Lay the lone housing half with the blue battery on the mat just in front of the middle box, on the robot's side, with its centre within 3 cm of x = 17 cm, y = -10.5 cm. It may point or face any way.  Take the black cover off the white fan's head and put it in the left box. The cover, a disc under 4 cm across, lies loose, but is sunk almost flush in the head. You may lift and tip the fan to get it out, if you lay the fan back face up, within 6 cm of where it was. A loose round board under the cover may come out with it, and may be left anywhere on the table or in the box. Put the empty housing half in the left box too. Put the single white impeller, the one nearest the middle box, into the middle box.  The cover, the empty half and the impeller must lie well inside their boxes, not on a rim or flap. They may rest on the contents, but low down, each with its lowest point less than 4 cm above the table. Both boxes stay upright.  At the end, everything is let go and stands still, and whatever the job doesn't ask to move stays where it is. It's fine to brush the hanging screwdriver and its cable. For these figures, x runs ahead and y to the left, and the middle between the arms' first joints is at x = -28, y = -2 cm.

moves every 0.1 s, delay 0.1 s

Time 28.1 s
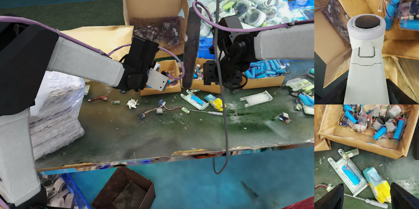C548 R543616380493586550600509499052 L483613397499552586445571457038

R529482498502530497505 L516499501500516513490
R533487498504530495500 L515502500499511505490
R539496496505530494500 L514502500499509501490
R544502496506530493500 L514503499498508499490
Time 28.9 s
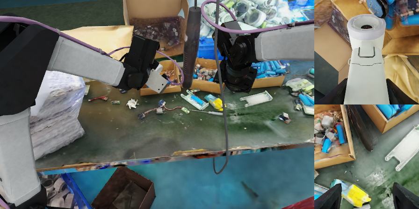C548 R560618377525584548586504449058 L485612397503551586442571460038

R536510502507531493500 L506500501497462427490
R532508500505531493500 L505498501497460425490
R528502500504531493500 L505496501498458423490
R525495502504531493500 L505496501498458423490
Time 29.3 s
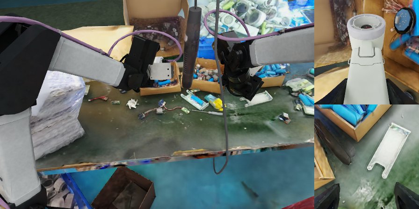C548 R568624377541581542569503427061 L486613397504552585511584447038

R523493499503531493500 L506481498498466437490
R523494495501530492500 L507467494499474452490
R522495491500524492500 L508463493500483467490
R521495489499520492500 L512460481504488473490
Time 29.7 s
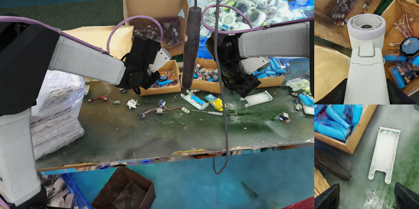C548 R570624380551579533547507412061 L486613396504555584566562457038

R520494489498518492500 L514461470507490476490
R517493492498517493500 L513468462508490478490
R516493494498513493500 L510480457507490480490
R516493491497509493500 L507485459508489480490
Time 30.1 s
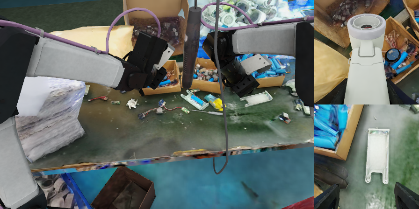C548 R571625380557578525532507406061 L492606386509552585578549462038

R515493491497505493500 L505487460509489480490
R514493493497503493500 L502483474509490482490
R513493495498502493500 L501485475509490481490
R513493495498502493500 L500489474509490479490
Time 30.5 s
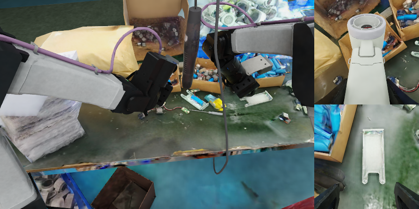C548 R572625378558578522528506404061 L496608373510550586584541466038

R511494496498502494500 L499496466508491478490
R508495498498501496500 L500494474507493481490
R504497499 L501495476508493480490
L501496477508492478490
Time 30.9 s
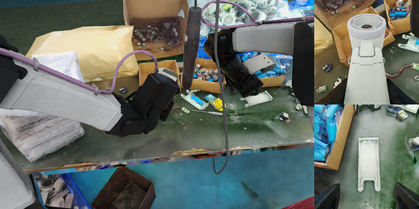C548 R575623377563575520527503404061 L496612363513547587589532469038

L500502470508492477490
L501499477507493480490
R498501501 L505498478506491480490
R499501501 L509500478506489480490
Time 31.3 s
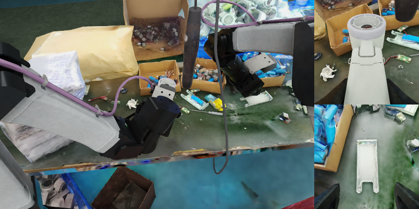C548 R576623377563575519527502404061 L498616353518542589594521471038

L512508470505488480490
L507509477504490485490
L506507479504489485490
L510503480504487483490
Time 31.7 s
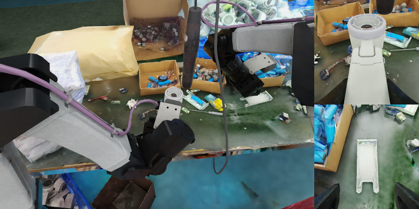C548 R576623377563575519527502404061 L504620344520539590596509475038

L516505476504486482490
L514502480504489486490
L502511489503490493490
L492519497503490499490
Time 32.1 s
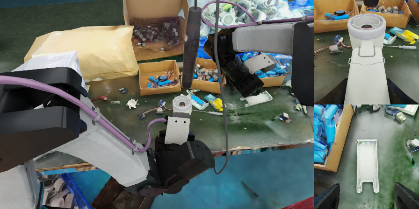C548 R576623377563575519527502404061 L512622336520535591598496480038

L490524499502491503490
L491522498502493504490
L493514498503494503490
L494509499504495502490
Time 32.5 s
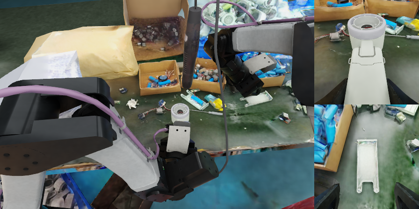C548 R576623377563575519527502404061 L511631336515537592599499485038

L493507500504495502490
L492506501504495502490
L492505501504495502490
L493504500504496502490
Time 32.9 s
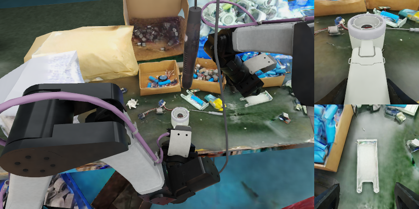C548 R576623377563575519527502404061 L512635335513538592599501485038

L492505500503496502490
L492505500503496502490
L492504500503497502490
L491504500502497502490
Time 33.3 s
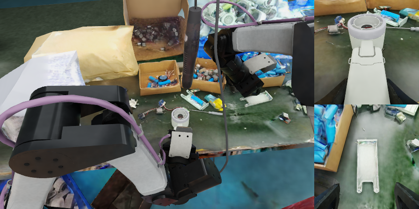C548 R576623377563575519527502404061 L512636335512536592599501487038

L491503500502497502490
L491503500502497502490
L491503500502497502490
L491503500501498503490
L492503500501498503490
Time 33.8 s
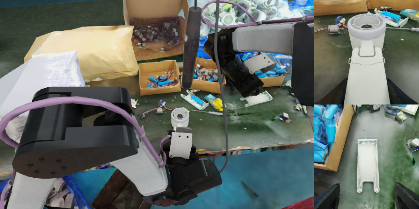C548 R576623377563575519527502404061 L512636335511536593599501488038

L492502500501499503490
L493502500
L495502500
L497501500
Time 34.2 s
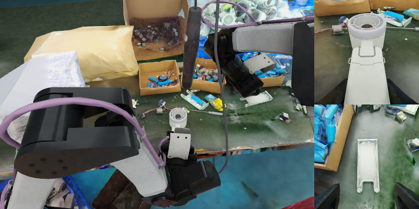C548 R576623377563575519527502404061 L510636335510535593599502489038

hold
hold
hold
hold
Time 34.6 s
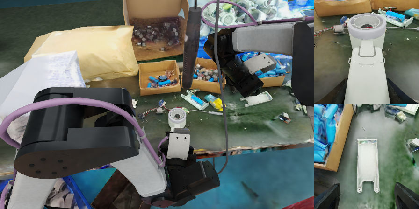C548 R576623377563575519527502404061 L510636335509534593599503489038

hold
R509512503 L501501500499500500514
R518523505500500499500 L501501499499500500509
R521528505 L501501499499500500508
R519539502 L502500500500500499512
R512544502 L503499500500500498513
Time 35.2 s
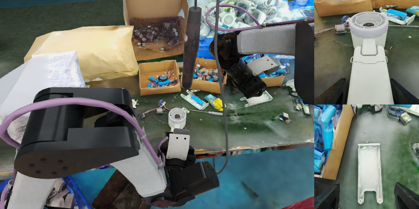C548 R581627379563575519526504403061 L509637335509535593599505489049

R506538500 L503483500500500498508
R501529499 L503468500
R501518500 L503460501
R501516499 L505454503495500497500
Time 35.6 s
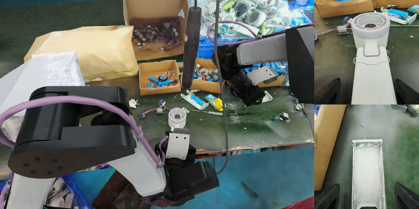C548 R583637380563575519526503403061 L508634335508535593599507489059

R501519497 L504459504490501499500
R502518494498500498493 L503473504483502503500
R503515493498500498493 L500485505477503505500
R502510493498500498493 L491496508474503507500
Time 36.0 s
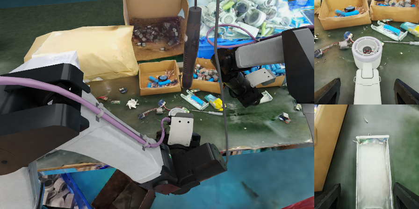C548 R582640381563575520526504404057 L510622337508542590599506488059

R502507494 L485501508472504507500
R502506494498500498488 L476500512472506506500
R502506494498500498489 L472497515472508504500
R502506495498500498494 L481494511479509501500
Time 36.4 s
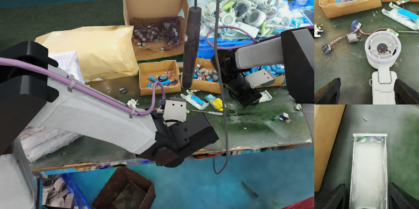C548 R583641380563575520526504404045 L503623342503563577599511488059

R502505495498500498487 L481494510481510500507
R502505495498500498487 L479497510482511500507
R502505495498500498488 L473498513481512500500
R502505495498500499460 L470496519482511500500
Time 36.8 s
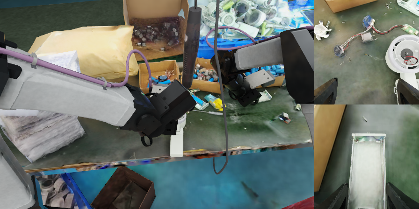C548 R583641380564574521527504404042 L494622349503576564598510483065

R502505495498500500460 L474496519482512499500
R502505495497500500460 L479496519483513498500
R501505495 L484492525483513497500
R501506495497500501490 L488491529483514497500
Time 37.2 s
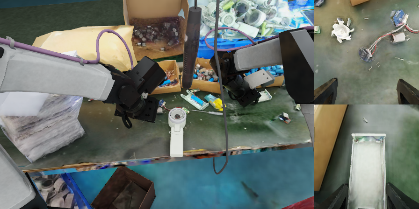C548 R583641381565573522527505404042 L481624357502587549597510478065

R501506495497500501490 L491495527483514497500
R501495493497500501490 L493501522483513498500
R500486492497500501490 L495503516484512498500
R499480491497500501490 L498501514486511498500
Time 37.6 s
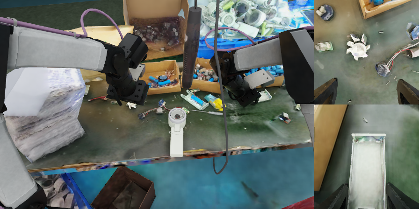C548 R583641381565573522527505404042 L475623369505593536596506471065

R500477491497500501490 L500498510489509497500
R500473490497500501490 L502496504493507497500
R500469493 L505495499495506496500
R499466497 L507495498497505496500
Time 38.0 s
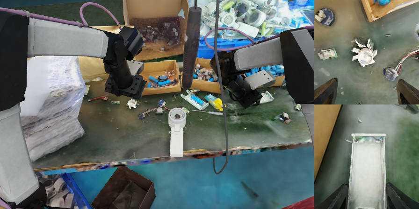C548 R583640378565573518527500404042 L473624372505596526594504466065

R498464502503500502490 L507494500499503496500
R497462505505500503490 L507494502500502496500
R496462507506500503490 L507494503500502495500
R496461508507500503490 L506494503500502496500
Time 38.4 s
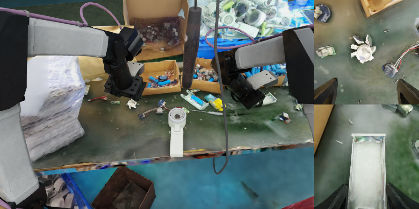C548 R584639375566574514527495404042 L473624371506597524593503464065

R496463510508500503490 L504495503501501497500
R496465511508500503490 L502497502
R496468511508500503490
R496469511508500503490
